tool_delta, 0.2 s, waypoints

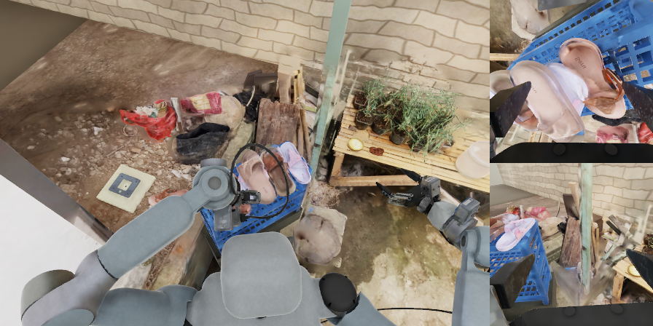R 425 783 453, -47 28 84, 88 1 48, 101. L -36 810 385, 15 93 33, -99 16 0, 97. Camera 1217, -2 84 54, 100 3 0

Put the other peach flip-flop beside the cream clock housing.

L502502505497503500495
